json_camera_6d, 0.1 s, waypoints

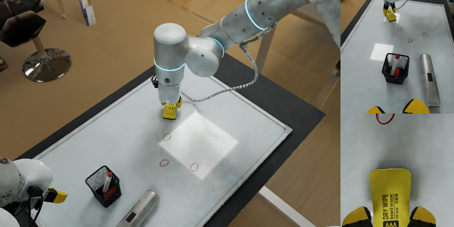R 5 -31 1272, 1 61 79, -99 -13 11, 49. L -287 209 822, 33 18 93, 79 49 -37, 24. Camera 1018, 0 -61 -79
{"right": {"position": [0.005, -0.031, 1.272], "rotation": [-0.168, 0.780, -0.603, -0.986, -0.129, 0.108], "gripper": 0.049}, "left": {"position": [-0.287, 0.209, 0.822], "rotation": [0.524, -0.851, -0.017, 0.786, 0.492, -0.374], "gripper": 0.024}}

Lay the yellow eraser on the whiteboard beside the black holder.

{"right": {"position": [0.004, -0.047, 1.251], "rotation": [-0.175, 0.779, -0.602, -0.985, -0.137, 0.108], "gripper": 0.007}, "left": {"position": [-0.287, 0.209, 0.822], "rotation": [0.524, -0.852, -0.019, 0.785, 0.491, -0.378], "gripper": 0.023}}
